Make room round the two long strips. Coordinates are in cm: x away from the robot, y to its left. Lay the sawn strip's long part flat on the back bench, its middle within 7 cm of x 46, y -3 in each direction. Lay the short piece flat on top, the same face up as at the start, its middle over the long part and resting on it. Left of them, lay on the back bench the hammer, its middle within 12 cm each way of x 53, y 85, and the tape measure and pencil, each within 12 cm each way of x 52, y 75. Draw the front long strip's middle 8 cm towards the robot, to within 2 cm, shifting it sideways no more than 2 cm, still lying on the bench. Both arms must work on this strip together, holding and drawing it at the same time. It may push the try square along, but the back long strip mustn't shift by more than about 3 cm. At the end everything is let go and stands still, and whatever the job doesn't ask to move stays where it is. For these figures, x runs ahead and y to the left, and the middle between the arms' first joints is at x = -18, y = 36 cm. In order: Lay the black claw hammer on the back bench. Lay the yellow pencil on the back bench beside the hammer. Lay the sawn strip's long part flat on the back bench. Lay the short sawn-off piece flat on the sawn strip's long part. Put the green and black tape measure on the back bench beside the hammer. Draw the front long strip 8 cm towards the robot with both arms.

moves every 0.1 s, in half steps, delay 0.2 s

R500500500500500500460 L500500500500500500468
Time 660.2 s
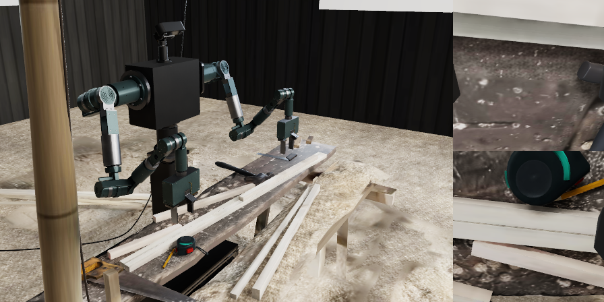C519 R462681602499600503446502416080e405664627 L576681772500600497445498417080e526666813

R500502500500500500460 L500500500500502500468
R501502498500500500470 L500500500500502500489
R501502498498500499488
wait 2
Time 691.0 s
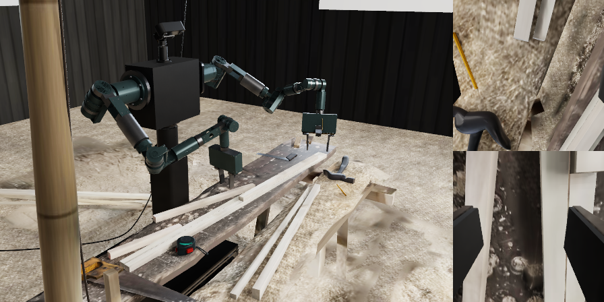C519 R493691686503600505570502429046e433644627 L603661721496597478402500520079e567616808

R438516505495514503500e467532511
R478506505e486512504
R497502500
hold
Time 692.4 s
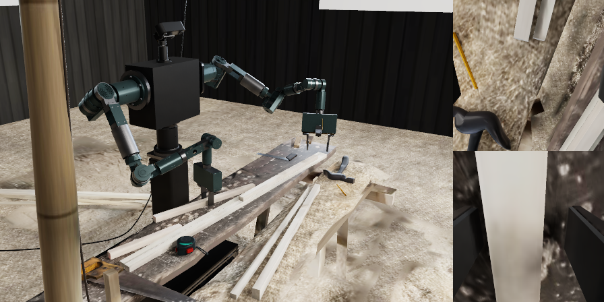C519 R480709685500600499561500421046e419656629 L603661721496597478402500520079e567616808

R498500499500500500460
R500500500500500500460
R500500500500500500477
R500498500500500500478
R500500500500500500478
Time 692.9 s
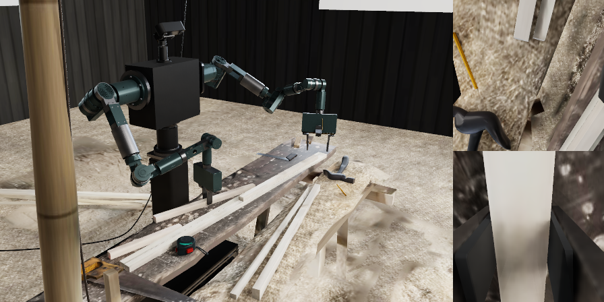C519 R479709685500600499562500421023e420656629 L603661721496597478402500520079e567616808

R500500500500500500478
R500464500
R500428500
R510416482501484498490
R518418463501468498490
R525418443498464499490
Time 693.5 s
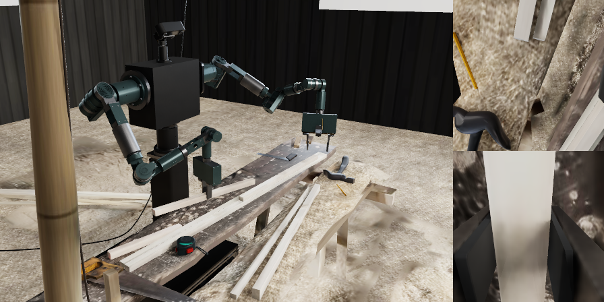C519 R479700685499600500564500423023e422653628 L603661721496597478402500520079e567616808

R528418432500464497490
R516454459500482497490
R506488487
hold
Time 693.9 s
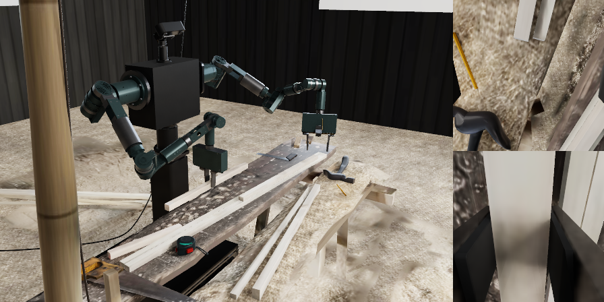C519 R484683674500600500581500441023e428644620 L603661721496597478402500520079e567616808

hold
hold
R505502497e502498501
R524504484e504496498
R545508465e508490496
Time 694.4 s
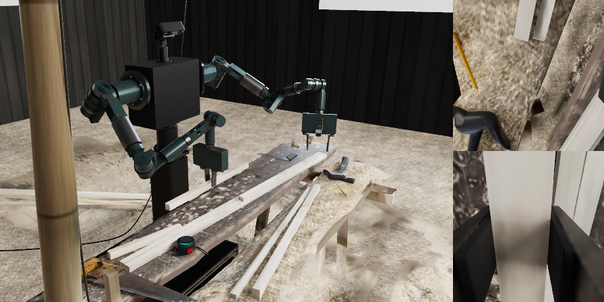C519 R484682673500600500581499442023e428643619 L603661721496597478402500520079e567616808

R562512445e509486492
R575514427e511482491
R583514408498500499490e512478489
R584518388e513476488
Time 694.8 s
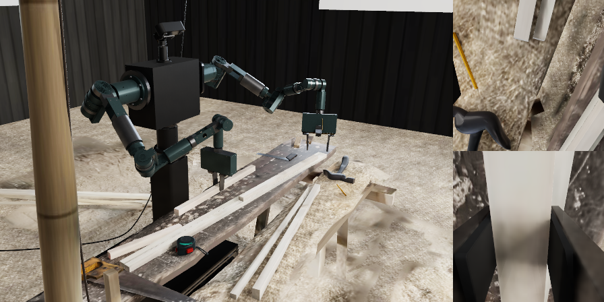C519 R497685662500600500582500443023e430640618 L603661721496597478402500520079e567616808

R580520374500500497490e512474486
R571520363500498497490e512472486
R556522356e516470487
R543526356499498502490e516468487
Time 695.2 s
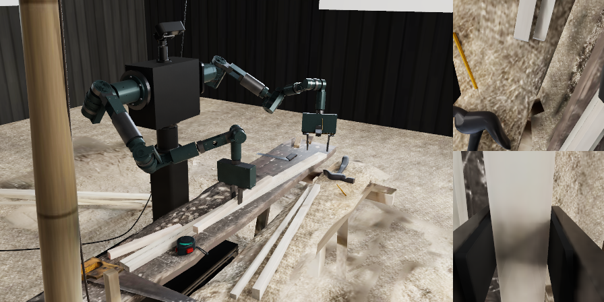C519 R513689639502600500583498444023e432635616 L603661721496597478402500520079e567616808

R528526359499496502490e515468489
R512526368500496503490e512470489
R500524382502494501490e512470489
R490526397502494501490e507474488
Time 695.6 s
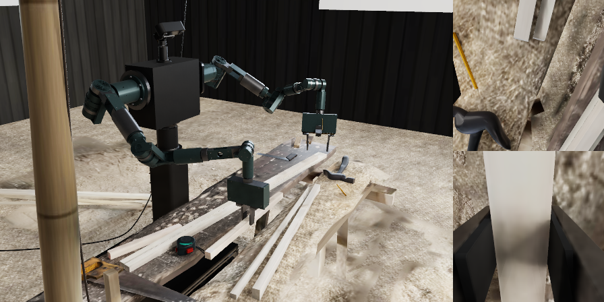C519 R522695605501600499585498448023e436628613 L603661721496597478402500520079e567616808

R483524415500496503490e506476492
R482520435500496503490e507480495
R485514456502496501490e505486497
R492508475e504490498
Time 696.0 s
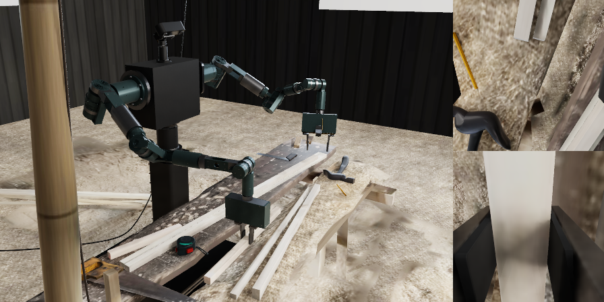C519 R519700586500600500588500452023e437623611 L603661721496597478402500520079e567616808

R496504492e504494501
hold
hold
hold
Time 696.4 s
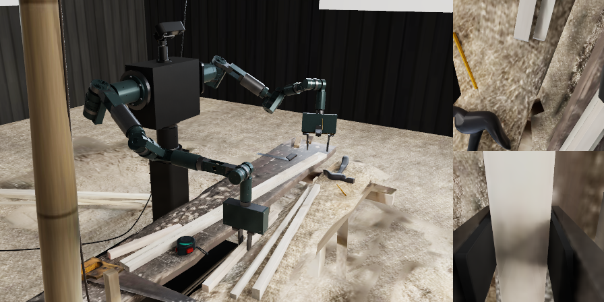C519 R518701583500600500588500452023e437622610 L603661721496597478402500520079e567616808

hold
R501512498e506496505
R501534498e511498512
R497538500e510502513
R497518503e508500509
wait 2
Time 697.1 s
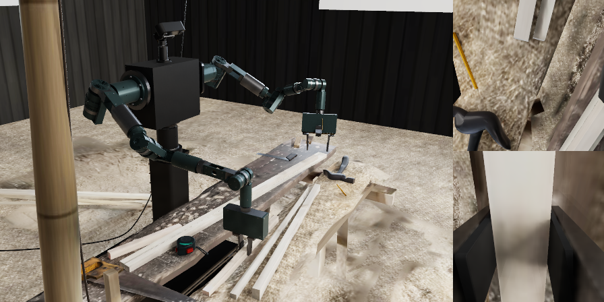C519 R518707583500600500588500452023e438622611 L603661721496597478402500520079e567616808

hold
hold
R500500500500500500524
R500500500502500501524
R500500500500500500516
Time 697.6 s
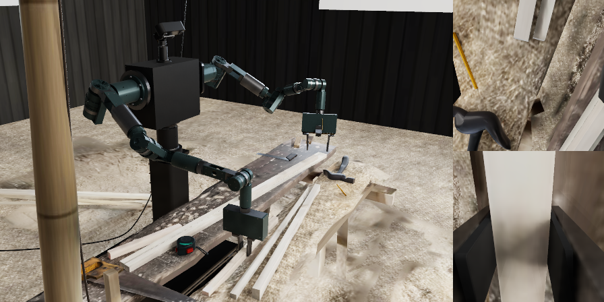C519 R518707583500600500588500452027e438623611 L603661721496597478402500520079e567616808

hold
hold
hold
R500466500
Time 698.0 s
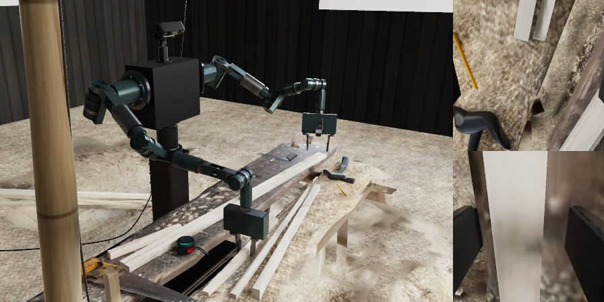C519 R518706583501600500588500452046e438622611 L603661721496597478402500520079e567616808

R500428500
R483418499509510492500
R465418502520520486500
R474454497511512491500
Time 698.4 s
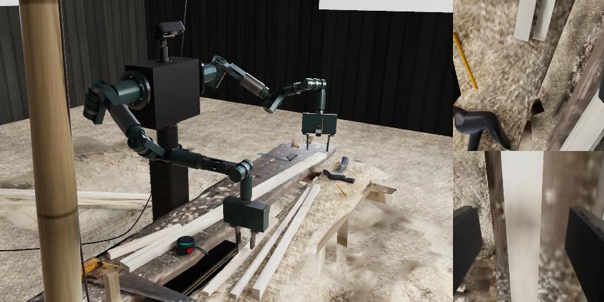C519 R518696584502600502587499451046e436622609 L603661721496597478402500520079e567616808

R488496490
hold
hold
hold
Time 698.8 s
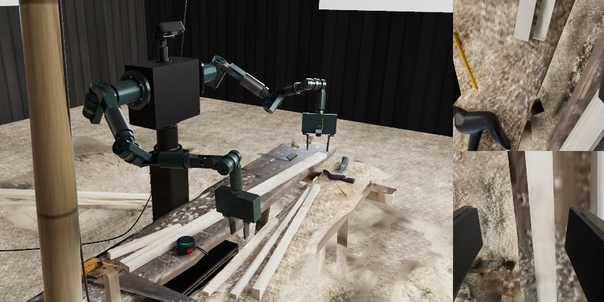C519 R513688583507599508583499444046e427625602 L603661721496597478402500520079e567616808

R500502506503498500500e499504502
R499506517507498498500e495514503
R496510533512500495500e486530507
R490514546519500493500e480544512
R483518551523498491500e474554515
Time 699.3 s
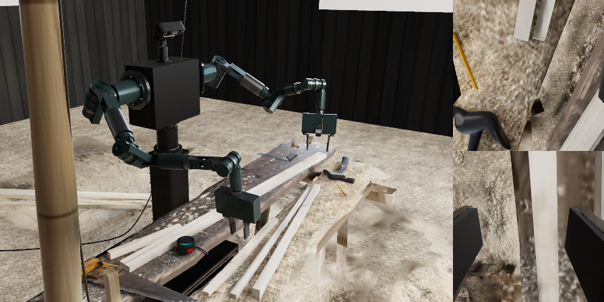C519 R513690587509599513584499446046e426629603 L603661721496597478402500520079e567616808

R476516550526500491500e468560520
R466514547527502489500e461568525
R455512538527504486500e450574528
R440514525527508486500e440578533
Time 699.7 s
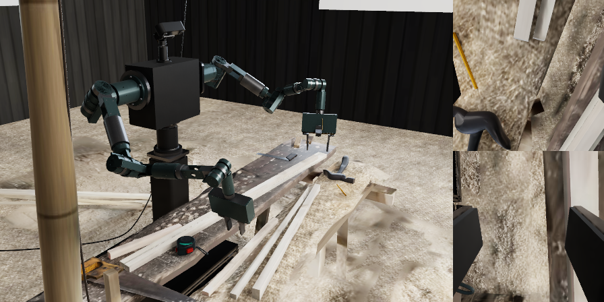C519 R509692597515594530584503446046e420639607 L603661721496597478402500520079e567616808

R426510511524510487500e433574535
R410510498519512487500e425572539
R393512488515514489500e417566543
R378514481509516489500e410562545
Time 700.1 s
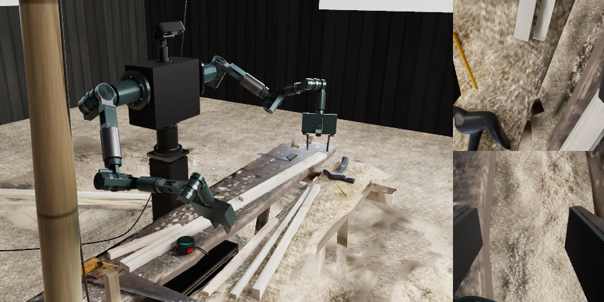C519 R496693602527584546581505442046e407654614 L603661721496597478402500520079e567616808

R364514475504518493500e406554546
R356514475500516497500e406544546
R352510477497516500500e407534542
R351508484493514505500e407526542
